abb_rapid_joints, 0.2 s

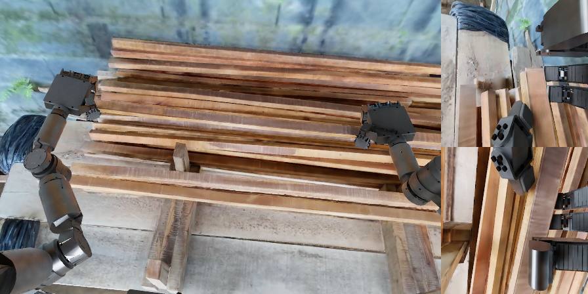R joints -67 73 -134 83 133 35 65, 641 -331 196, 5 3 -100, -91 41 -4, 28, tips -59 -76 126, -68 -112 134, -42 -127 131, -6 -90 63. L joints -106 -83 -130 65 -93 -40 -64, 645 545 215, 10 0 -100, 90 42 9, 29, tips -56 90 121, -61 128 121, -34 142 124, -11 105 32. Camera 48 53 1041, 51 6 -86, 12 -99 0
T_ROB_R: MoveAbsJ [-66.8,72.9,-133.7,83.3,133.4,34.6,65.0], vmax, fine, tool0;
T_ROB_R: g_MoveTo 27.8;
T_ROB_R: Set_thumb [-58.7,-75.9,126.3];
T_ROB_R: Set_index [-67.5,-112.1,134.0];
T_ROB_R: Set_middle [-42.1,-126.5,130.8];
T_ROB_R: Set_ring [-5.6,-89.8,63.4];
T_ROB_L: MoveAbsJ [-106.1,-82.7,-129.8,65.2,-92.8,-39.9,-64.3], vmax, fine, tool0;
T_ROB_L: g_MoveTo 28.7;
T_ROB_L: Set_thumb [-55.8,89.7,120.6];
T_ROB_L: Set_index [-61.3,127.7,121.1];
T_ROB_L: Set_middle [-34.4,142.5,123.7];
T_ROB_L: Set_ring [-11.1,104.8,32.3];

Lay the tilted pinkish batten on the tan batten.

T_ROB_R: MoveAbsJ [-66.9,72.0,-134.6,85.8,135.8,36.6,63.7], vmax, fine, tool0;
T_ROB_R: g_MoveTo 0.0;
T_ROB_R: Set_thumb [-58.9,-75.5,126.8];
T_ROB_R: Set_index [-67.8,-112.7,134.3];
T_ROB_R: Set_middle [-42.0,-126.3,130.7];
T_ROB_R: Set_ring [-5.6,-90.0,63.9];
T_ROB_L: MoveAbsJ [-104.6,-82.4,-130.1,70.0,-88.7,-40.0,-70.3], vmax, fine, tool0;
T_ROB_L: g_MoveTo 0.0;
T_ROB_L: Set_thumb [-55.8,89.6,120.6];
T_ROB_L: Set_index [-61.3,127.5,121.0];
T_ROB_L: Set_middle [-34.5,142.6,123.7];
